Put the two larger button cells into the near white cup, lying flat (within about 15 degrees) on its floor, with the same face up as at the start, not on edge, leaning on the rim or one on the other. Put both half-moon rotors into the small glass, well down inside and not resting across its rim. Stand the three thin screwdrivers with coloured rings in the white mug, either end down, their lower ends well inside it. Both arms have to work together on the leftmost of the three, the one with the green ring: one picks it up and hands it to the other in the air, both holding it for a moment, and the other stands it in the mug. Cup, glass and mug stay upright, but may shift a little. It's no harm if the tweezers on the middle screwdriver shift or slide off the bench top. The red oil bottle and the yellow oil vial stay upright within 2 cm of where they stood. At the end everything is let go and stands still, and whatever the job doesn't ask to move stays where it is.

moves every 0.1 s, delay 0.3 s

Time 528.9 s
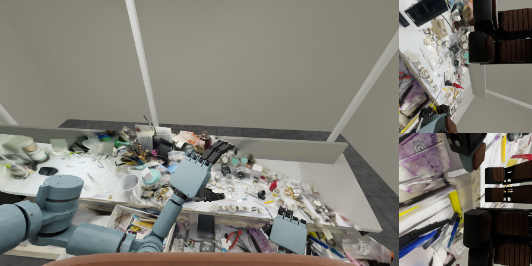C539 R585684323532592523425539447017e581627243 L516616334557579524520459589146e411602292 E500539

R500502500e485497494
R500503498
R499503499
R499503499
R500503500
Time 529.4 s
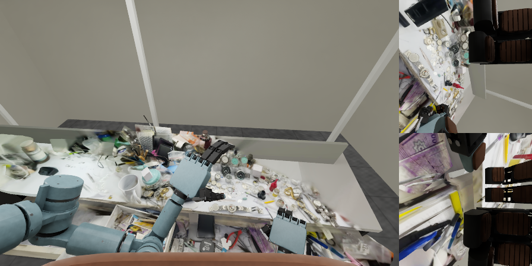C539 R586685323531592523425539447018e575626241 L516616334557579524520459589146e411602293 E500539

R500503500
R500503500
R500503500
hold
hold
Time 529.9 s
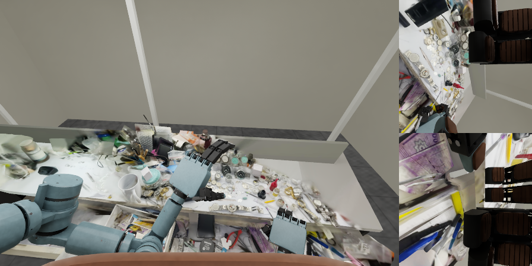C539 R583686322531592523426539445018e574627240 L514616331556579525518459589146e410602288 E500539

hold
hold
hold
R500502501
R500504501
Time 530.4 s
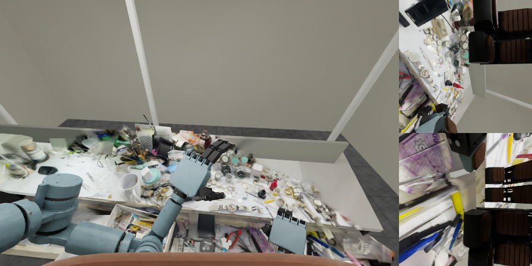C539 R583686322531592523426539445018e574627240 L514616331556579525518459589146e410602288 E500539

R500504501
R500503502
R500504502
R499503501
R500503501
R500502501
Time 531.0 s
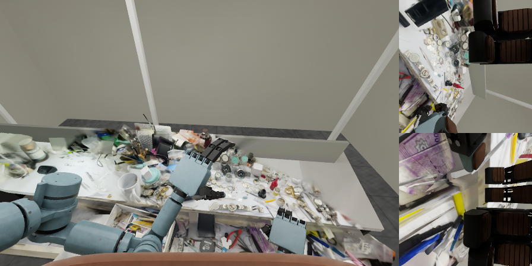C539 R583687322531592523426539445018e574627240 L514614331556579525518459589146e409601289 E500539

R500503501
R499503500
R500503500
R500503500
R500503500
